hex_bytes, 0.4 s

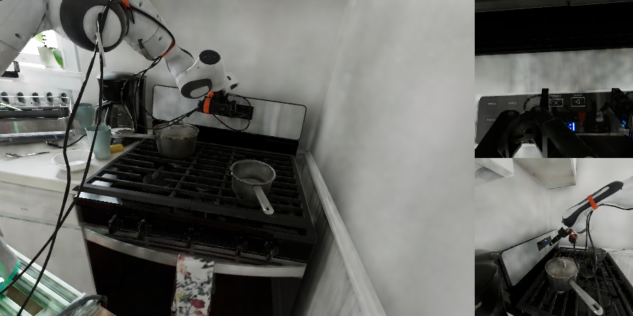R -40 264 1065, 14 70 70, -98 0 20, 66. Camera 473, 5 41 91, 99 -12 0

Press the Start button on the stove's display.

79E81F8E380380D7F8F1A
